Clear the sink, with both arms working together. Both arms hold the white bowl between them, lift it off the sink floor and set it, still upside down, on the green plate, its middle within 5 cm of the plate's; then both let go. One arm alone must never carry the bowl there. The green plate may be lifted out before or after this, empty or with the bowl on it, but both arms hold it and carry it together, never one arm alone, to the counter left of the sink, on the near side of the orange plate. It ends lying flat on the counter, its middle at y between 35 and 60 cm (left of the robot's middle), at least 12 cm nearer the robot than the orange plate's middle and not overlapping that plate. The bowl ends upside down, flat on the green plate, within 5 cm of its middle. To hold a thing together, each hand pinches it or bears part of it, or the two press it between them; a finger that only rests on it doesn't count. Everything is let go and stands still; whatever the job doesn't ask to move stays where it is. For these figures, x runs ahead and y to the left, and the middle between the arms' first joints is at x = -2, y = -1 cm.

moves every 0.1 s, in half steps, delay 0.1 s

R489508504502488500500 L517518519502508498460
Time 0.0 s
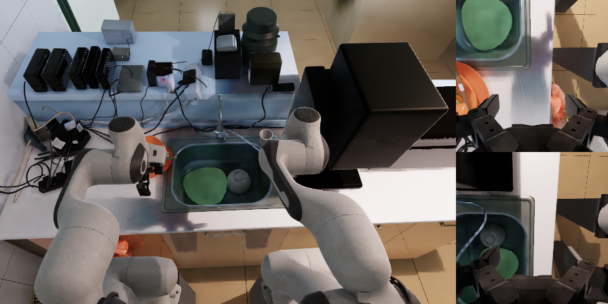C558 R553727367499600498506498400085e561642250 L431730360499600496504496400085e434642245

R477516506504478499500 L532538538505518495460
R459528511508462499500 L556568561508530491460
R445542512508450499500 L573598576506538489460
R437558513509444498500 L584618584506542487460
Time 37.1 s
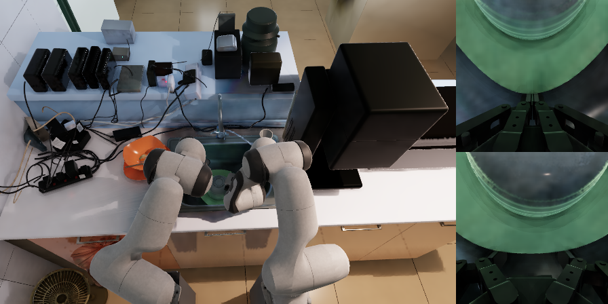C558 R517846395490599507539497592069e540686358 L459842424504600497452499412001e463692352

R424424549512496510500 L589466459490502490499
R423428545512496510500 L588478455488502490499
R423434541512496510500 L587490449486504489499
R422440539512496510500 L585500446485502491499
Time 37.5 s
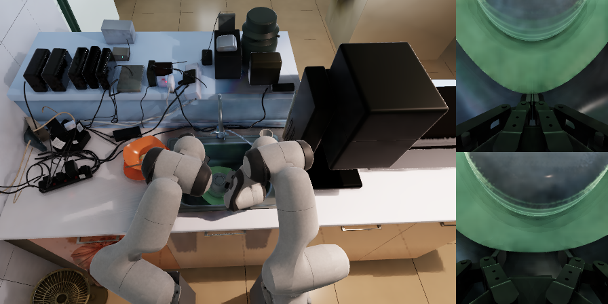C558 R517844397490599508539497592069e541684357 L460837426505600499453501412001e463689351

R422444539512496510500 L583506446485504491499
R420446538512496510500 L583508448485504491499
R419444540512496512500 L583506448485502491499
R419444540512496512500 L582506450485502491499
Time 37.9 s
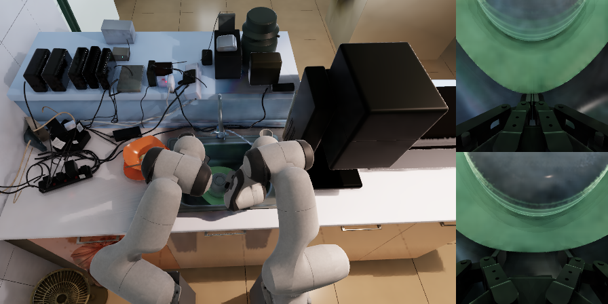C558 R517844396490599507539497592069e541683357 L460837426505600499453501412001e463689350

R419444540512496510500 L582506450485502491499
R421444543514496511500 L582506450485502491499
R421444543514496511500 L584506450485502491499
R426424539514494511500 L587486449485502491499
R428404536514494511500 L591468449485504491499
R435372535514492511500 L595438448485502491499
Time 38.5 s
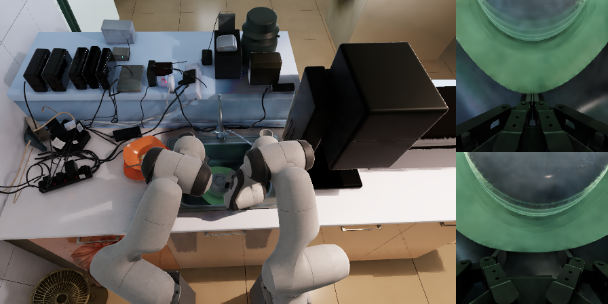C558 R517843396490599507539497592069e542682356 L460836426505600499453501412001e463688350

R435380535512492510500 L593446448487502492499
R437362533513490508500 L595430446487502492499
R439348532513488508500 L596418442485502491499
R436370529513488508500 L592438442485502493499
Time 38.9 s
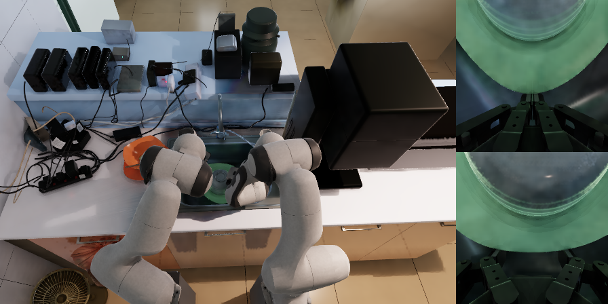C558 R519834397490599507540497592069e544674353 L462827427505600499452502412001e464682347

R438358527515488509500 L592426440485502493499
R438350525515488509500 L593416438485500493499
R435374525515490509500 L591436437485500493499
R437364523515490509500 L591424437485502493499
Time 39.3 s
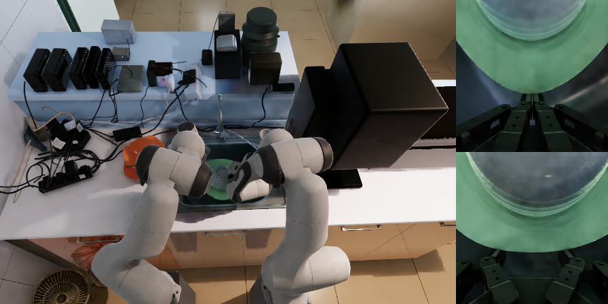C558 R521821397490599507539497592069e548663346 L463816426506600499452502412001e464674342

R438354519515488509500 L589414433485502493499
R433378520513490508500 L585434434485502493499
R436366519515488507500 L586420432487500494499
R430358514515488507500 L580408427487500494499
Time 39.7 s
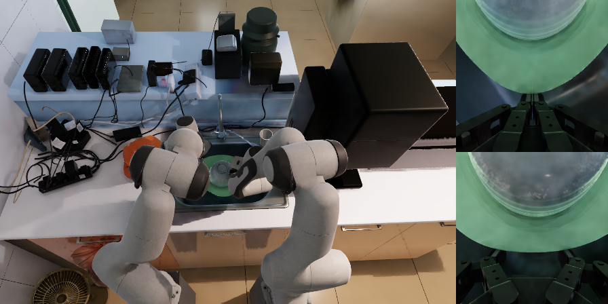C558 R521808396489599507538498592069e552654336 L464805425507600499453502412001e463666337

R426348507515488507500 L573394422487500494499e475416424
R425372509515490507500 L574414426487500494499e477432437
R415374499515490507500 L564414416487500492499
R403378486515490507500 L552414404485498491499
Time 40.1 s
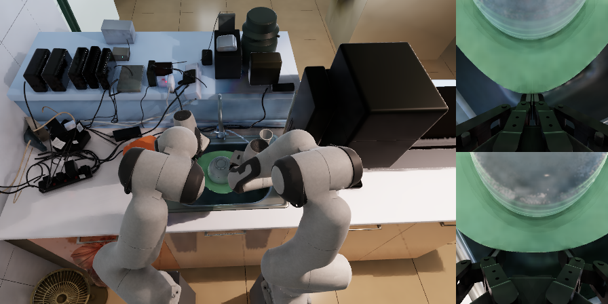C558 R521794394488599507536498593069e555645325 L463793422506600499454502411001e459658330

R387390475513488508500 L536424393485498491499
R379398470515488509500 L527430385486496489499
R387414475515488509500 L534444394488498490499
R385430473515488509500 L532456392488498490499
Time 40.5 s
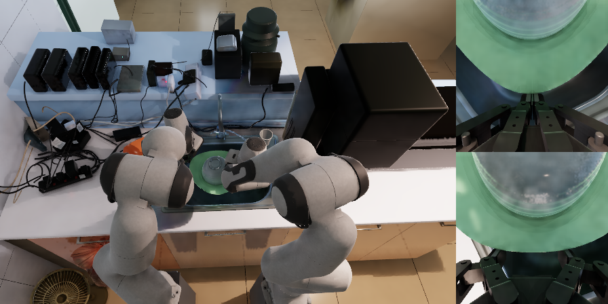C558 R514784388486599507534498594069e552639312 L456783415508600497456501410001e453650323

R381440470513488508500 L530464392489500492499
R384448477512490510500 L534472403489500492499
R376452475512490510500 L526476403492500490499
R370452476514490513500 L520478402492498490499
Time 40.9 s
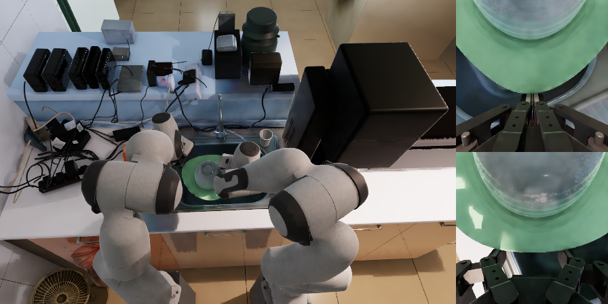C558 R507780380485599506531498595069e549637304 L448780405509599496459500409001e447644316

R375454483514490513500 L526480411494500491499
R369456480514490513500 L520482410494500489499
R365458480514490513500 L517484409494502489499
R371460485514492513500 L523484419494502489499
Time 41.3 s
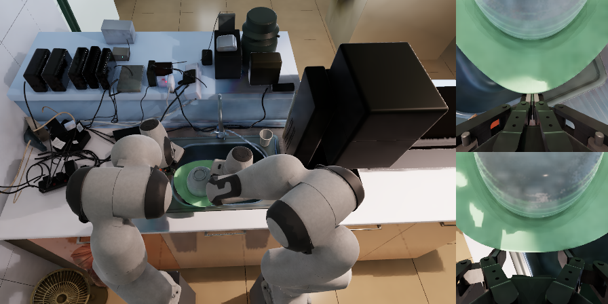C558 R499779374484599505527499596069e547637301 L439781396510599495463499407001e442641311

R363462481516492515500 L519484420494502489499
R360466478516492515500 L515486419494502489499
R367466484515494517500 L523484427496502489499
R361470481513494517500 L518486426496500489499
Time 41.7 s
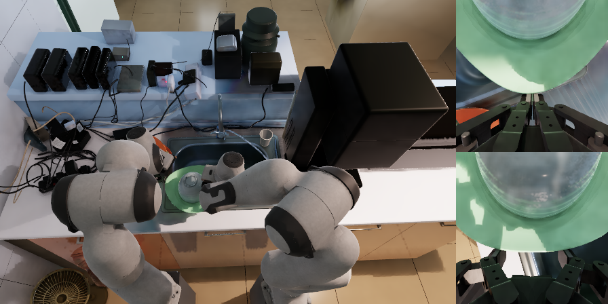C558 R491779368483598506523498597069e546637300 L430782388511599494467498406001e437639307

R355472482511492516500 L512488425496500487499
R362474487511492518500 L518486432496500487499
R354478488511490518500 L512488433496500487499
R348480488511490520500 L506488434496498487499
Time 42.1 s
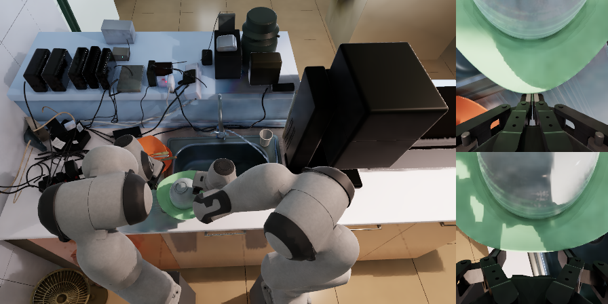C558 R482779363482598507519497598069e544637299 L421783380513599494471498404001e433638304

R355480494509490520500 L513486441496500487499
R347480494507488520500 L505486442496498487499
R340480497506486521500 L498486443496496487499
R357478504507490520500 L518484457498498487499
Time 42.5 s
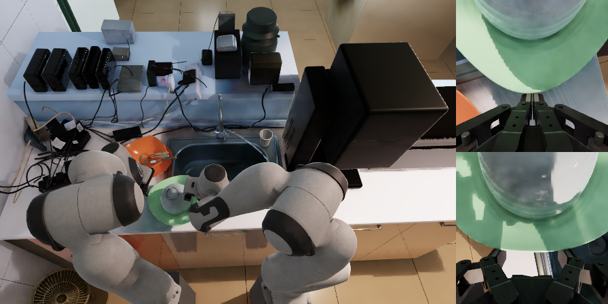C558 R474780358480598507514496599069e543638302 L412784372515599494475498403001e429637301

R369478507505492519500 L529484465498500487499
R361480505505490519500e477524561 L525486464498498487499
R347480505506486521500 L510488459498496487499
R355480504506488521500 L519488465498498487499
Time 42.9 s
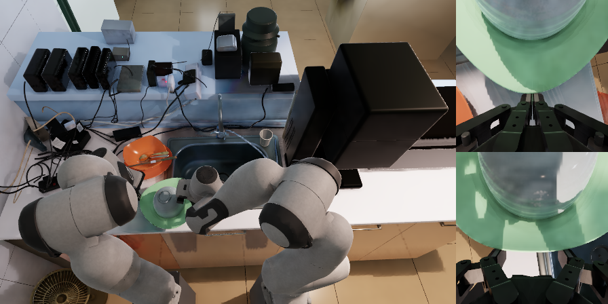C558 R466781357479598506510496599069e541639306 L404784368517598495480498402001e427637299

R363480505504490521500 L528486469498500487499
R355482506504488521500 L520488471499498486499
R338482505504486521500 L506490469499494486499
R349480505504488521500 L517490473497496485499
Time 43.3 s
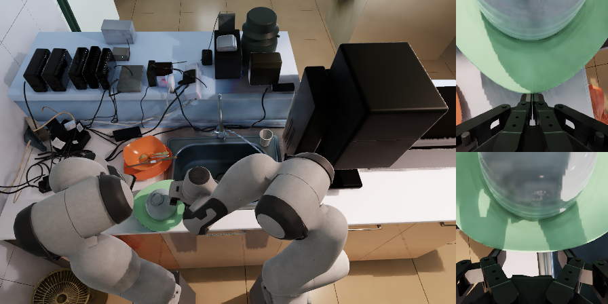C558 R459782356477597505505496600069e539641311 L396785364517598496484499401001e425637298

R357480504502490521500 L526492478497498485499
R351482505502488521500 L521496484497496483499
R336484509504486521500 L507500485497494481499
R346482508505488519500 L518500489495496481499
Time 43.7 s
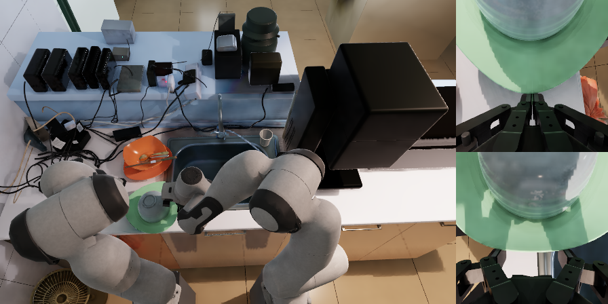C558 R451783355475597504499496600069e536644315 L388784360518598498489500401001e423637297

R353482504503490519500 L524502492493498482499
R345486504503490519500 L517510495491496482499
R359482505503492519500 L533512500491498484499
R341484503503490519500 L514518499491498484499
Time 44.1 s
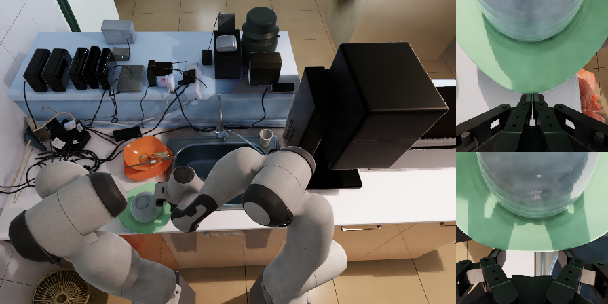C558 R443785356474597502495497600069e532647320 L380784358520598502495503400001e422637299

R355480502503492519500 L528516501491500484499
R356480500505492519500 L530516501491500482499
R343488500505492519500 L518522503491500482499
R356484500505494519500 L531520506491502480499
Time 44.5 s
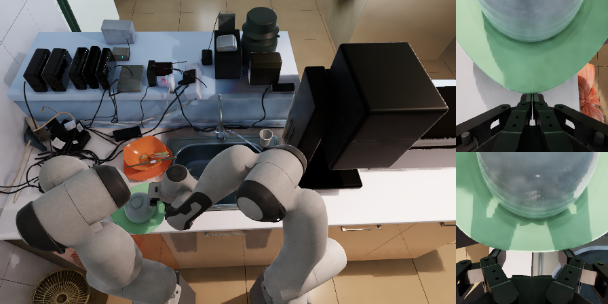C558 R437787357474596500492497600069e528651323 L374786357519598502498503400001e423639304

R342492500505492519500 L515528507491500480499e497524558
R358488498505494519500 L531524510491502480499e498518546
R364484500505496519500 L538524513493502480499
R362492499505496517500 L536530517493502480499
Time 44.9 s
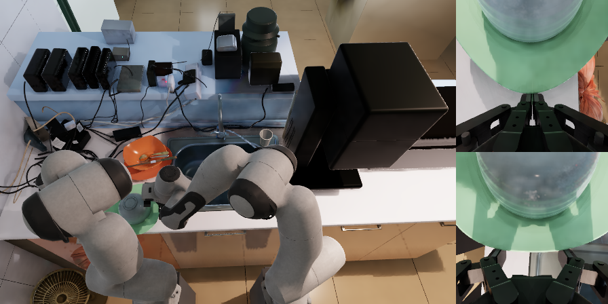C558 R429790358473596500489497599069e524655326 L367788356520598502501502400001e422641310

R353498502505496517500 L529538520493502480499
R354502500505496517500 L529546518493504480499
R356504498505496519500 L532552516493504480499
R369502494505498519500 L544552516491506480499
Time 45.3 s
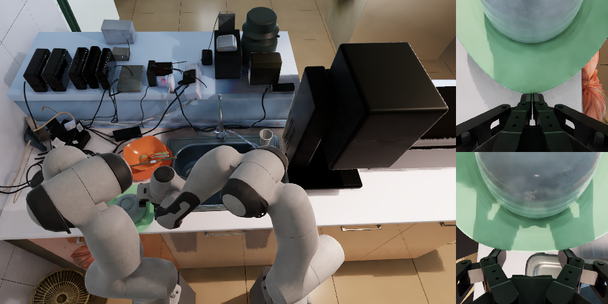C558 R424795359473596499488498599069e519660328 L361790356520598503502503400001e420644316

R379496494505498517500 L554550516491506480499
R389488496505498517500 L564542518493506480499
R393480497507498520500 L568538518495504481499
R397474495507498518500 L571532513493506480499
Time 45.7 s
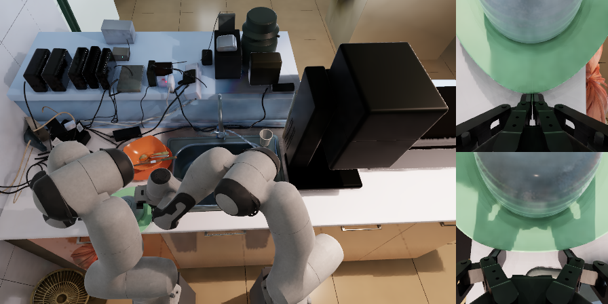C558 R420800359473596498488499599069e515665331 L358795356519598502502501400001e419648322

R399472496509498518500 L572530509493506482499
R399470494509498518500 L572530509493506482499
R399470494509498518500 L572532509493506482499
R399470494507498520500 L572530509493506482499
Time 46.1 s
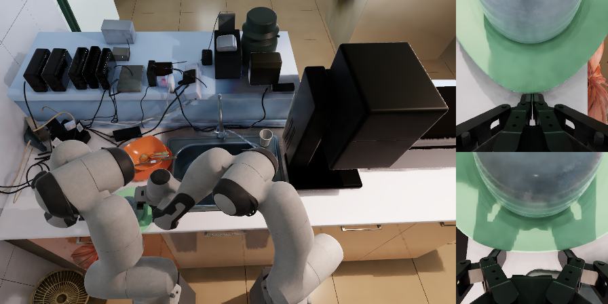C558 R420802359474597498487499599069e514666331 L358796356519598501502501400001e419649324

R402470492507498520500 L574530509493504482499
R422476492505500515500 L553526508494504487499
R440482493504500511500 L533520508496504489499
R458482494503500507515 L513512508497502493499
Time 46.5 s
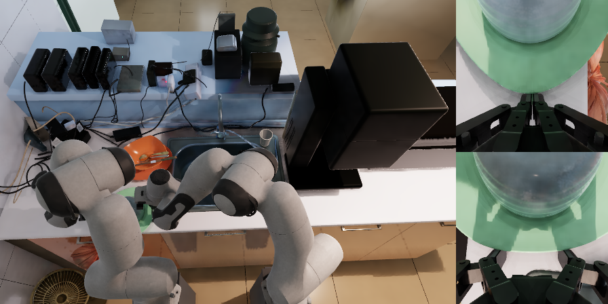C558 R420802359474597498487499599069e514666331 L357797356519598500502500400001e419649324

R476482496503500505515 L494504509498502498499
R492476497502500502515 L478496508498502500540
R509468498 L460488509498502500540
R525444498 L446462508498502502540
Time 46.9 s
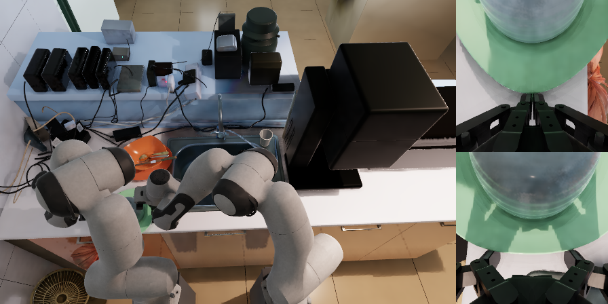C558 R420802359474597498487499599084e515665331 L358797356520598500502500400009e419649324

R539422497 L433438508498502502540
R548392493 L431408508497502504540
R555374488 L436384507497500504540
R556362484503496494500 L448368509497498504531
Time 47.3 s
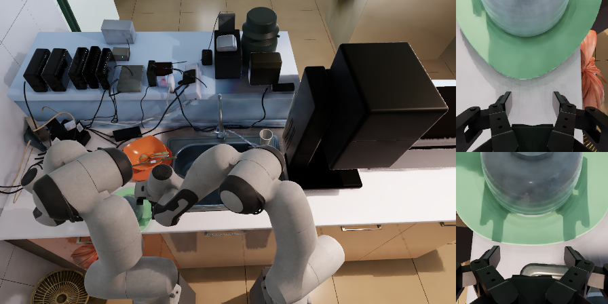C558 R421793361471596498489499599084e520661330 L352790356521598500500500400059e418648321

R556360482503494494500 L459362511499498504519e497450394
R550402481503494494500e561432442 L470396509499496504506e495464418
R544446482503494494500e542456459 L476434508
R538484481501496494500 L478466500497496504500
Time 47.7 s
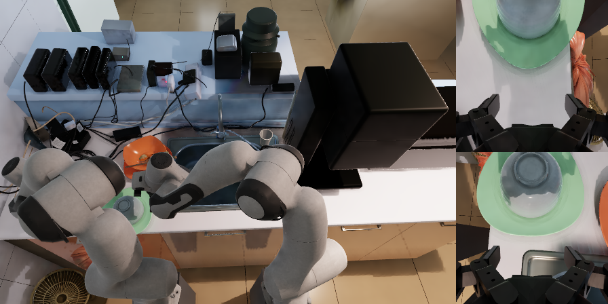C558 R424774361471596499489498599084e529651324 L348773357521598501500501400084e418642310

R532506481501496494500 L476488496493498507500
R528510483499496494500 L475496493491498506500
R523506484 L475496493490498508500
R518502489 L476496496493498507500
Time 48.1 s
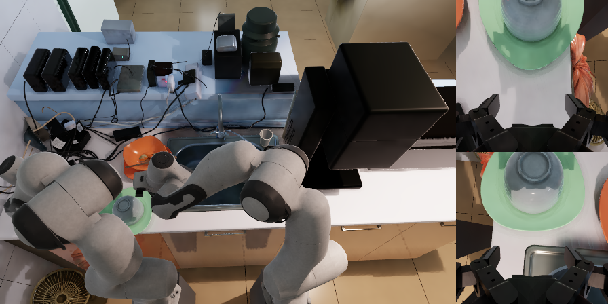C558 R426773360472596499488498599084e531649322 L348771357522598502500502400084e418640306

R513496494 L478496500495498505500
R509492498 L481496503
R506492499 L486500501
R502494500 L490504498
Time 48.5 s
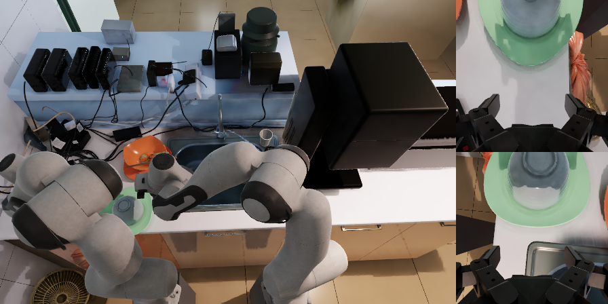C558 R428774359473596498487498599084e531649322 L347770357520598500501500400084e418640306

L494506497
L496506497
hold
hold
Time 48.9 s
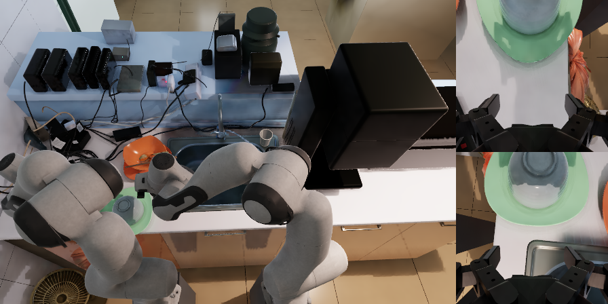C558 R428773359474596499487498599084e531648321 L345770357519598499501499400084e418641308

L504498503
L504498503
L504498503
L506498503
L506498503
L504498503
L504498503
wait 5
